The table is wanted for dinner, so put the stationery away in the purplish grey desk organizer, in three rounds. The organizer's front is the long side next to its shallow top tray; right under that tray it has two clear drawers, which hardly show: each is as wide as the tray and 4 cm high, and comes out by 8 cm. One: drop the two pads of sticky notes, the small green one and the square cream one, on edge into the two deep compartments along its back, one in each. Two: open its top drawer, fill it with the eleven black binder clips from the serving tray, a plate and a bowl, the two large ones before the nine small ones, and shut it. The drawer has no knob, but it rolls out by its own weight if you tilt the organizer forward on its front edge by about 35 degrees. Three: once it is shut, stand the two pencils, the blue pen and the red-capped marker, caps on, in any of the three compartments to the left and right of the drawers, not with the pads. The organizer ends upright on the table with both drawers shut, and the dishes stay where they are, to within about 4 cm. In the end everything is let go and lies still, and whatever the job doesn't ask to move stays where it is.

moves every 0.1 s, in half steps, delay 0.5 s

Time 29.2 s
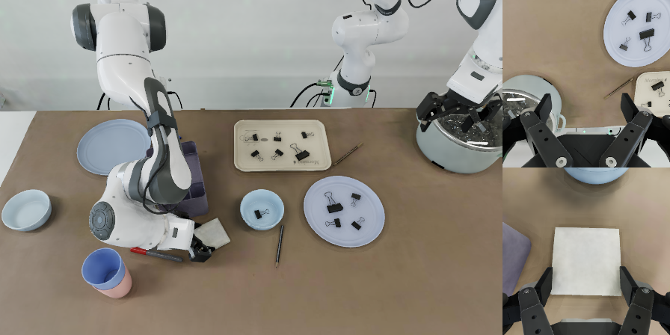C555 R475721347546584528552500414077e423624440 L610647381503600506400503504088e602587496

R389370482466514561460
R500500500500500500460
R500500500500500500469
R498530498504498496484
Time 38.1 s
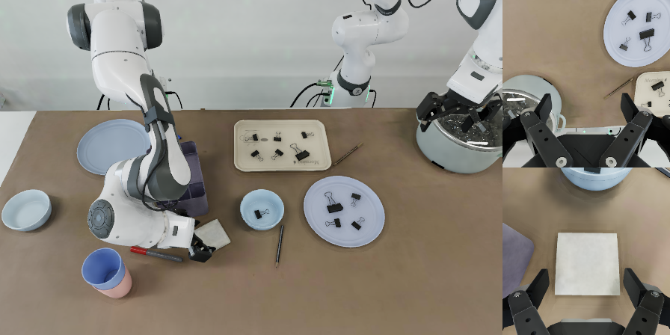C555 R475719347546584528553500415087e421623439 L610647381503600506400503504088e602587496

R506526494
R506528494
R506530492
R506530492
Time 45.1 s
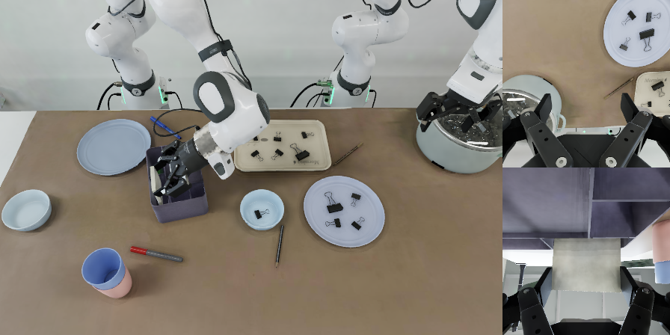C555 R440691370421558480525500403077e433599474 L610647381503600506400503504088e602587496

R504506496
R504506498
R504504500
R504504500
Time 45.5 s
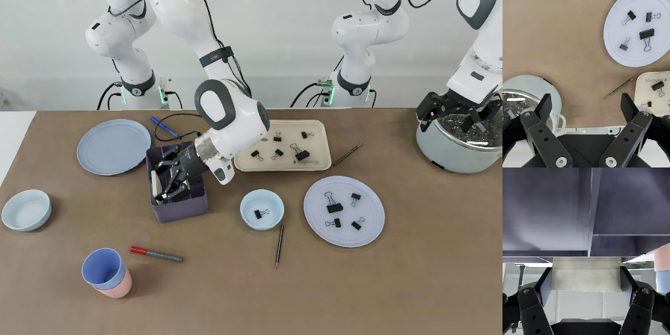C555 R439695370421557480525500403077e435600473 L610647381503600506400503504088e602587496

hold
hold
hold
hold
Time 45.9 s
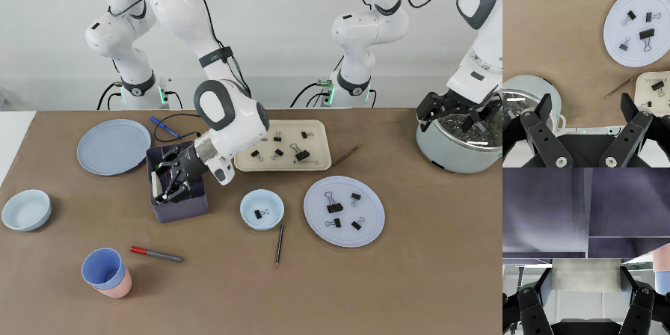C555 R440695370421558479525500403077e435600473 L610647381503600506400503504088e602587496

R502502502502500498514
R502504502502500498510
R508488504502500498510
R512470504502500498508
R520446509502506496500
R521426517504510494500
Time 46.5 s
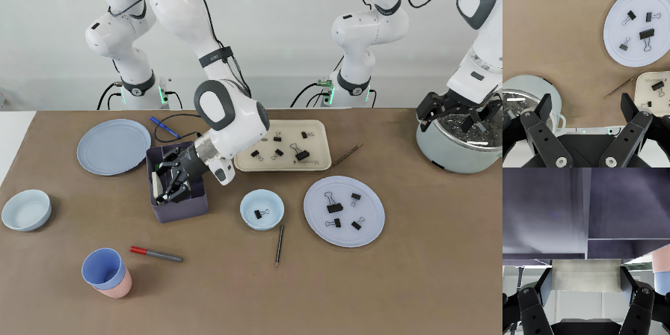C555 R440695370421558479525500403077e434600473 L610647381503600506400503504088e602587496

R511436526507530482460
R497456534509548470460
R483476535508566458460
R473488533502578452460
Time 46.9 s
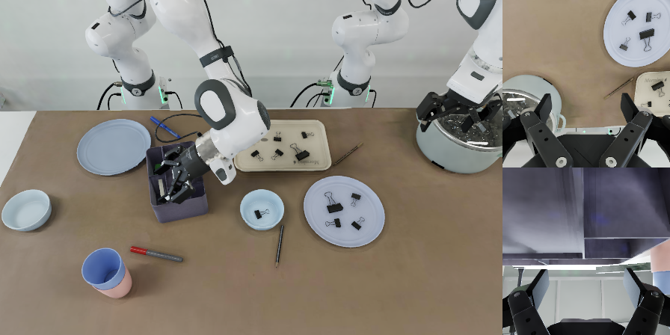C555 R441694369422559479525499403087e434600473 L610647381503600506400503504088e602587496

R469494533494586450469
R471496537488590451475
R472494543482590453490
R476494545476590453500
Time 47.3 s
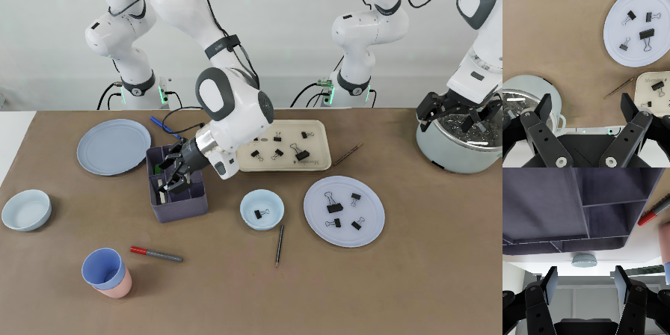C555 R444688373427568493508499400061e433600472 L610647381503600506400503504088e602587496

R476498549470588455500
R474502557464590457500
R474502563461586462500
R477504569461582466500
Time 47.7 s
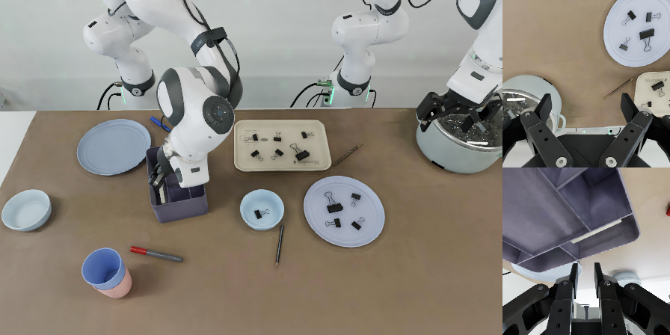C555 R440689376450585519464499407022e426598469 L610647381503600506400503504088e602587496

R483504569465570471500
R487504566469560477500
R490504556477542483500
R490504544484528489500
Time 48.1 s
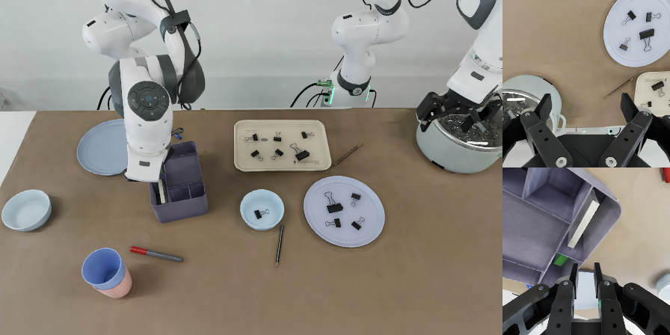C555 R436689377479596519425497433021e415592475 L610647381503600506400503504088e602587496

R491504534490514496500
R491504524494506500500
R491504520
R491504518
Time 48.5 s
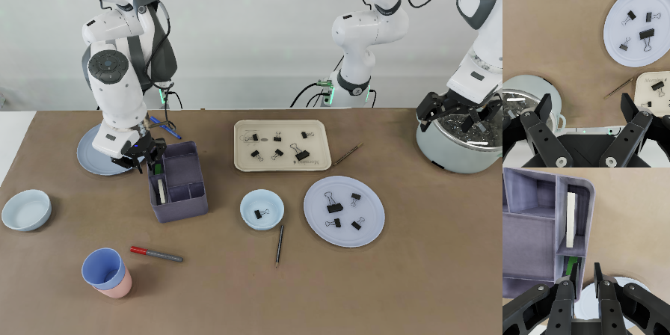C555 R434689382497600505406499466021e402586487 L610647381503600506400503504088e602587496

R491502516
R493500516
R496498512
R498498508
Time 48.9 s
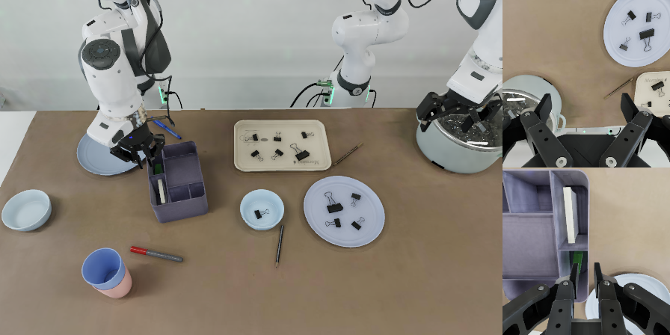C555 R434689385501600500403501475021e397585493 L610647381503600506400503504088e602587496

R498498504
hold
hold
R500502496
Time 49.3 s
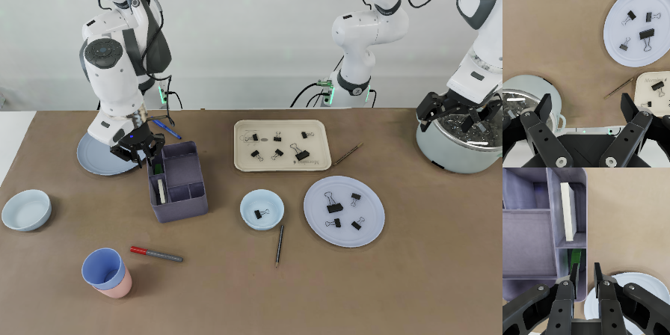C555 R433690386500600500403500475021e397585494 L610647381503600506400503504088e602587496

R500502496
R500502496
R500502496
R500502496
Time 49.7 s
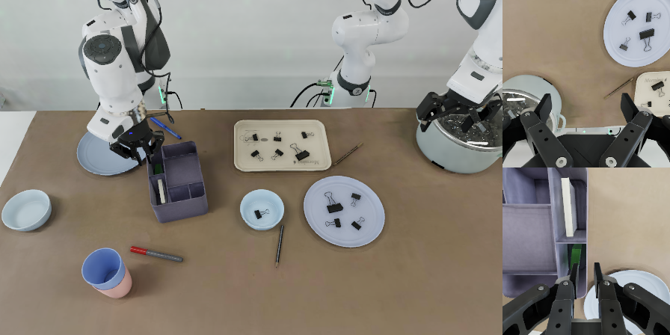C555 R432689387500600499403500475021e395585495 L610647381503600506400503504088e602587496

R500502496
R500502496
R500502496
R500502496
R500502496
R500502496
R500502496
R500502496
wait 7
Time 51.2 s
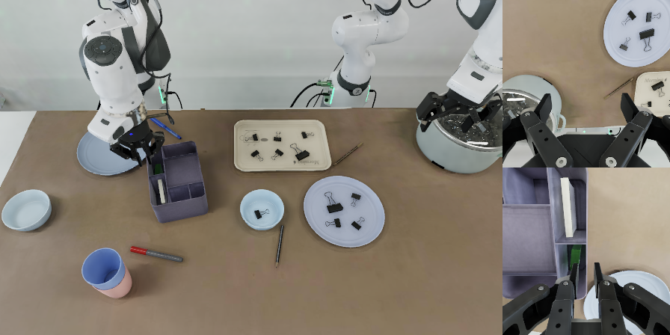C555 R432690387500600499403500475021e396585495 L610647381503600506400503504088e602587496

hold
R500512502
R500524500
R500538500
R500550500
R502556504
R502556506
R504548508
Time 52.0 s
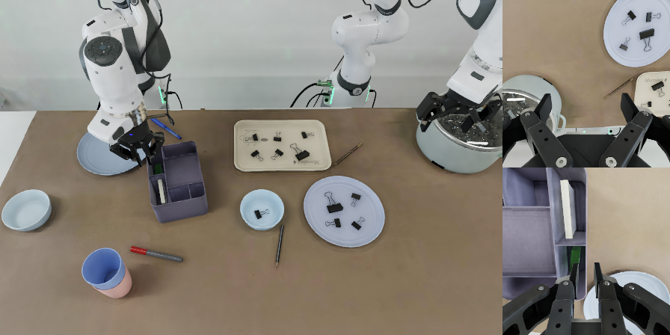C555 R432690387500600499403499475021e396585494 L610647381503600506400503504088e602587496

R506540508502500494500
R506526508502500494500
R506514508500500494500
R506506506500500492500
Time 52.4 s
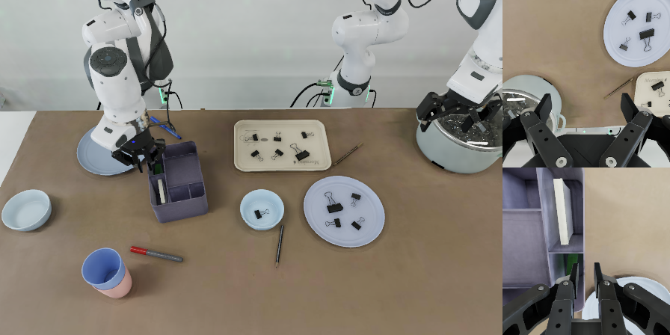C555 R432696386498600499403498475021e398585492 L610647381503600506400503504088e602587496

R506504508500498492500
R506502508500498492500
R506502508500498494500
R504502508500498494478
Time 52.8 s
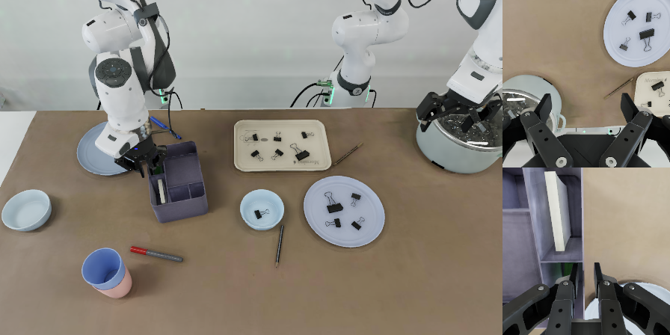C555 R432701386497600500403497475021e400585489 L610647381503600506400503504088e602587496

R502502508500498496478
R502498506500498496478
R500496506500498498495
R500496506
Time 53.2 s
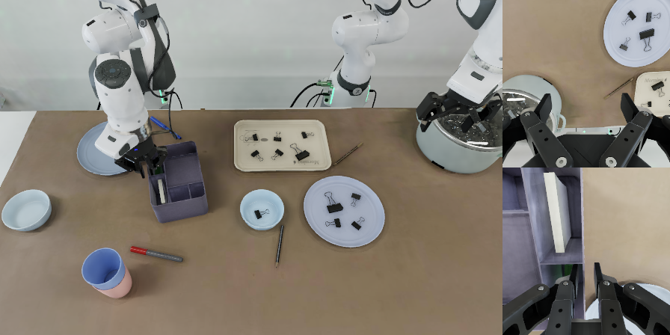C555 R432702386498600500403498476021e401586489 L610647381503600506400503504088e602587496

R500496506
R500496506
R500496504
R500496504
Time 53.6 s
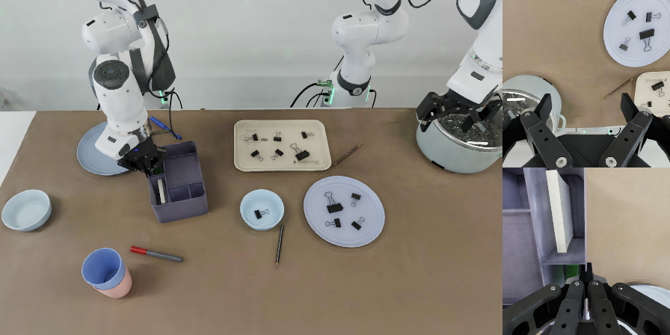C555 R432703386500600500403500476003e400586489 L610647381503600506400503504088e602587496

R502496502
hold
R502496498
R502496498
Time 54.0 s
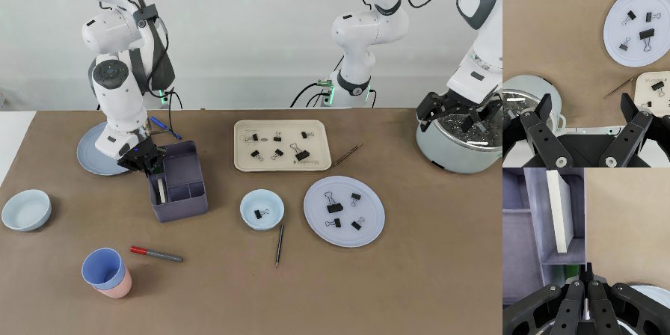C555 R432703386500600500403500475003e400585489 L610647381503600506400503504088e602587496

R502496498
R502496498
R502496498
R502496498
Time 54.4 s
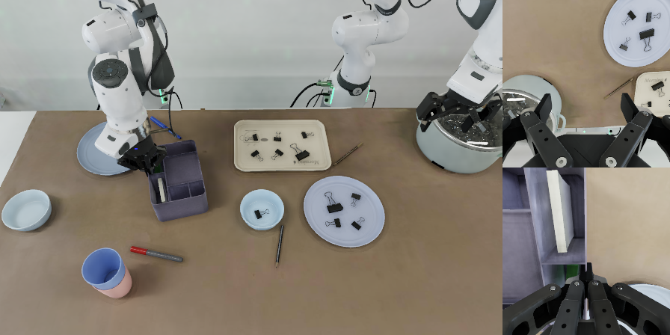C555 R432702387500600500403500475003e400585490 L610647381503600506400503504088e602587496

R502496498
R502496498
R502496498
R502496498
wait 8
R494502500
R490502500
R482502499
R474502501
R472502501
R472502501
R478502503
R482502503
R486498503498496504497
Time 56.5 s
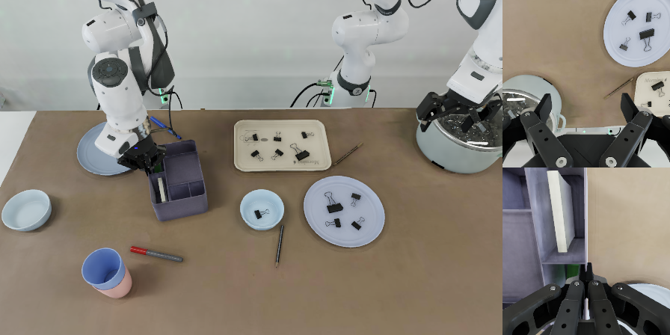C555 R432702387500600500403500475003e400585490 L610647381503600506400503504088e602587496

R488496506498496506497
R494486506496496512497
R502478508495498520497
R512468510493500528497
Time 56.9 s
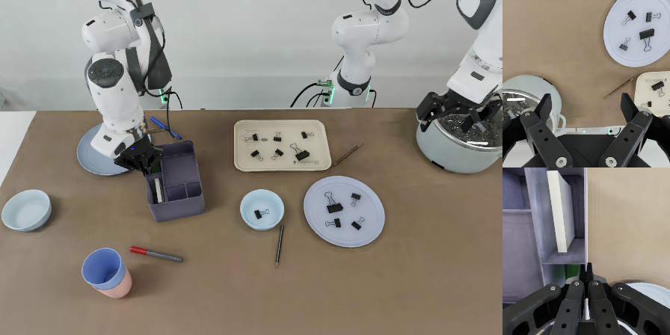C555 R431702386500600500403500476003e399585490 L610647381503600506400503504088e602587496

R520462509491500534497
R526460509489500538497
R530458507488500540497
R534458505486500542497
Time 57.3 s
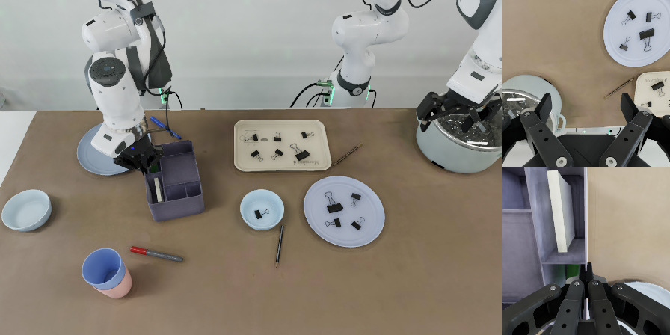C555 R430701387498600499403498475003e399585491 L610647381503600506400503504088e602587496

R536460503486500544497
R536466499486500544497
R536472495488500542497
R532484489489500538497
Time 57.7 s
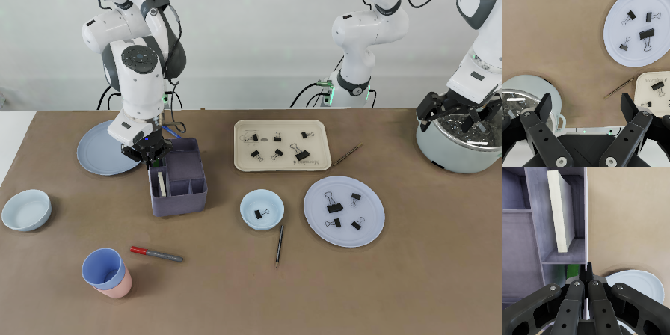C555 R434695389482598496405482475003e400585493 L610647381503600506400503504088e602587496

R531492483491500534497
R523500479493500528497
R517504479493500522497
R509508476495500516497
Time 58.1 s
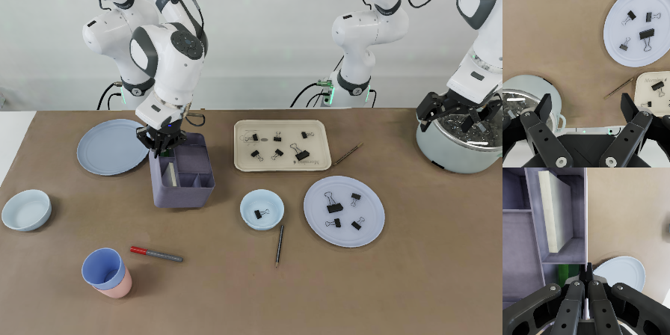C555 R440688393463592491411462477003e403585493 L610647381503600506400503504088e602587496

R503508478496500512497
R497510480496498510497
R497510480496498510497
R497510482496498508497
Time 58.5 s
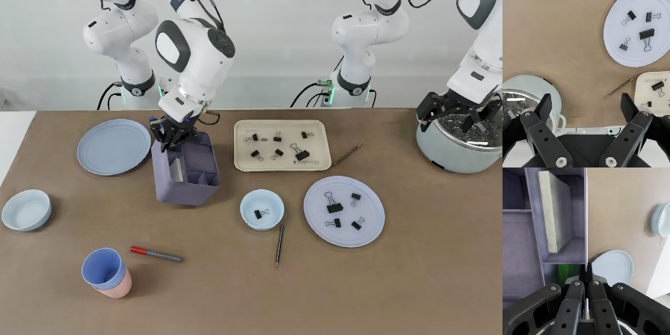C555 R444685394451586488416450478003e407586491 L610647381503600506400503504088e602587496

R499512484496498508497
R499512486498500506497
R498512488500500502497
R494512490502500496497
